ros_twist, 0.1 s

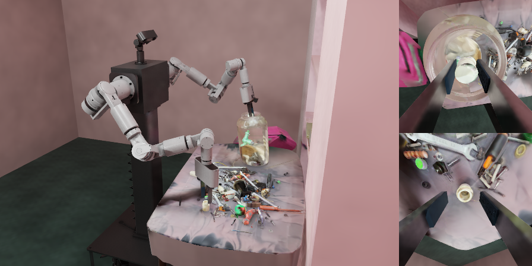R 479 -302 64, 0 0 -100, 76 -64 0, 54. L 548 330 293, 25 -7 -97, -2 -100 7, 33. Camera 950 -1676 919, -32 88 -34, 94 34 0

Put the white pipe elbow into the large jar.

right_twist: {linear: {x: 0.000, y: 0.000, z: 0.000}, angular: {x: 0.00, y: 0.00, z: 0.00}}
right_gripper: {position: 0.054}
left_twist: {linear: {x: 0.004, y: -0.001, z: -0.012}, angular: {x: 0.00, y: 0.00, z: 0.00}}
left_gripper: {position: 0.027}
